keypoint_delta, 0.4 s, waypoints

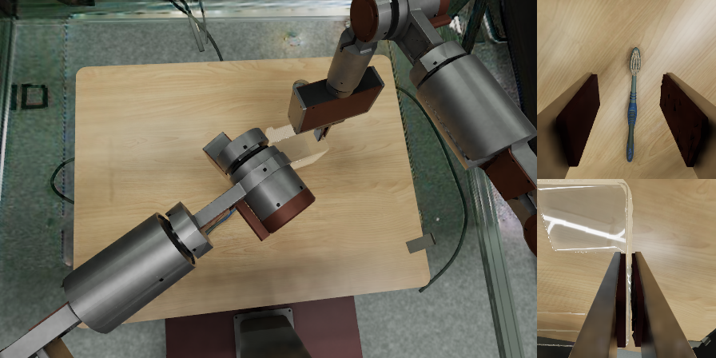R 166 634 226, 3 98 -18, 94 4 35, 2. L 11 653 108, 3 100 2, 68 -1 -73, 38. Base. Camera 749, 9 98 19, 100 -9 0

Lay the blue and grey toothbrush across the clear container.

R506504506493499504486499493 L512505500491500498500500494 B500500500
